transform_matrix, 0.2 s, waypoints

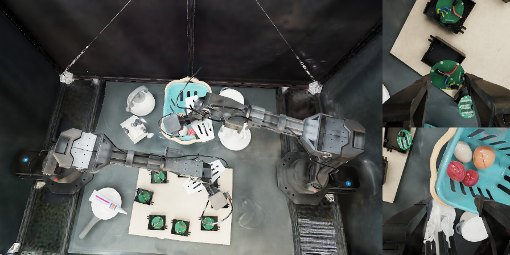R 129 -31 209, 6 15 -99, 91 39 11, 54. L -37 -82 92, -2 -21 -98, -57 81 -16, 41. Camera -149 -20 959, 34 1 -94, 4 -100 1
right matrix: -0.404 0.913 0.057 0.129 0.907 0.392 0.152 -0.031 0.116 0.113 -0.987 0.209; gripper: 0.054
left matrix: -0.820 -0.571 -0.024 -0.037 -0.555 0.806 -0.207 -0.082 0.138 -0.156 -0.978 0.092; gripper: 0.041

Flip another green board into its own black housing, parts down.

right matrix: -0.393 0.918 0.053 0.130 0.910 0.380 0.167 -0.029 0.133 0.114 -0.985 0.215
left matrix: -0.805 -0.593 0.000 -0.031 -0.591 0.802 -0.084 -0.092 0.050 -0.068 -0.996 0.086; gripper: 0.030
